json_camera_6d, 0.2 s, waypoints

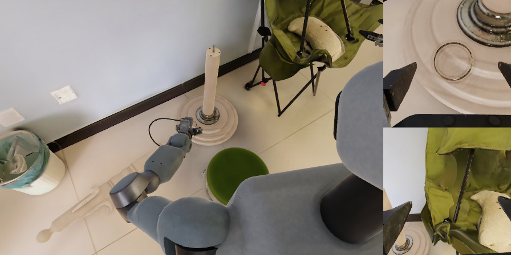R 581 -334 732, -52 -59 62, 84 -46 27, 101. L -3 -9 1243, 16 -28 95, 98 15 -12, 97. Camera 1147, 0 -51 -86
{"right": {"position": [0.581, -0.334, 0.732], "rotation": [-0.130, -0.661, -0.739, 0.845, -0.464, 0.266], "gripper": 0.101}, "left": {"position": [-0.003, -0.009, 1.243], "rotation": [0.108, -0.949, -0.296, 0.982, 0.148, -0.119], "gripper": 0.097}}

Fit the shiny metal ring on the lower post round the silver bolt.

{"right": {"position": [0.581, -0.334, 0.732], "rotation": [-0.130, -0.661, -0.739, 0.845, -0.464, 0.266], "gripper": 0.101}, "left": {"position": [-0.005, -0.004, 1.260], "rotation": [0.076, -0.941, -0.328, 0.980, 0.131, -0.148], "gripper": 0.082}}
